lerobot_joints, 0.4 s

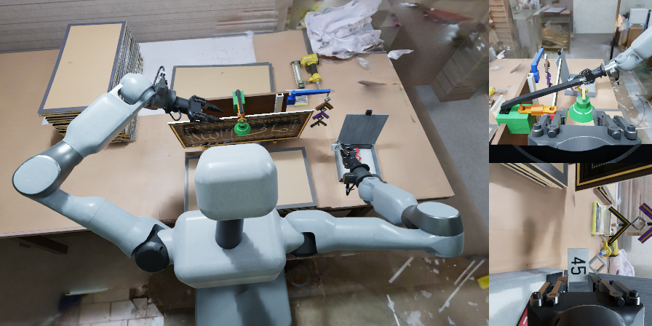R joints -31 -24 -49 111 3 1 23, 445 -534 97, 90 2 -45, 44 4 90, 31. L joints 99 44 -84 -97 -95 20 55, 428 1 425, 0 -86 -50, -100 0 0, 41. Camera -193 -37 1215, 47 -3 -88, -9 -100 -1
{"right_j1.pos": -31.4, "right_j2.pos": -24.1, "right_j3.pos": -49.1, "right_j4.pos": 111.3, "right_j5.pos": 3.2, "right_j6.pos": 1.1, "right_j7.pos": 22.6, "right_grip.pos": 35, "left_j1.pos": 99.5, "left_j2.pos": 44.0, "left_j3.pos": -83.9, "left_j4.pos": -96.6, "left_j5.pos": -94.9, "left_j6.pos": 19.6, "left_j7.pos": 55.0, "left_grip.pos": 45}

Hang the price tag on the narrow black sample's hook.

{"right_j1.pos": -30.8, "right_j2.pos": -19.5, "right_j3.pos": -51.3, "right_j4.pos": 109.5, "right_j5.pos": 0.5, "right_j6.pos": -0.3, "right_j7.pos": 30.8, "right_grip.pos": 0, "left_j1.pos": 99.5, "left_j2.pos": 44.0, "left_j3.pos": -83.9, "left_j4.pos": -96.6, "left_j5.pos": -94.9, "left_j6.pos": 19.6, "left_j7.pos": 55.0, "left_grip.pos": 46}
